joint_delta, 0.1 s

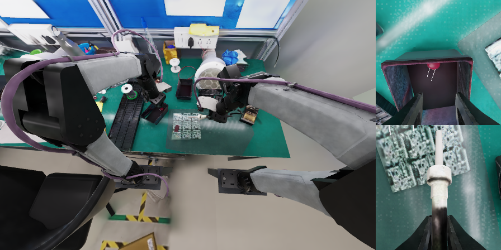R joints 21 90 60 -50 -16 -56, 270 -89 109, 7 32 -95, 98 -21 0, 14. L joints -9 110 80 -60 0 25, 348 181 78, -1 -1 -100, -57 -82 1, 32. Camera 52 0 563, 35 3 -94, 4 -100 -2

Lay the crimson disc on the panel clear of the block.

R500500500500500500486 L505493526485508541499
